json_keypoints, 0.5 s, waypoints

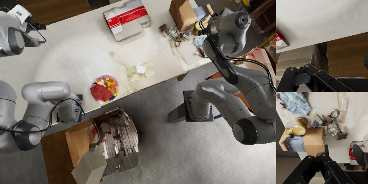R 353 -425 356, 45 9 -89, -28 96 -4, 50. L 350 537 418, 50 1 -86, -2 100 -1, 88. Camera -247 -8 1247, 25 -2 -97, -2 -100 1
{"right": {"points": [299.6, -436.2, 463.0, 362.9, -458.8, 357.7, 343.7, -392.0, 354.8]}, "left": {"points": [289.8, 535.9, 521.7, 349.3, 590.3, 417.8, 351.4, 482.8, 418.4]}}

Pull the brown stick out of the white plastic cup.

{"right": {"points": [306.4, -246.1, 367.0, 365.2, -236.4, 257.1, 309.7, -193.4, 253.7]}}
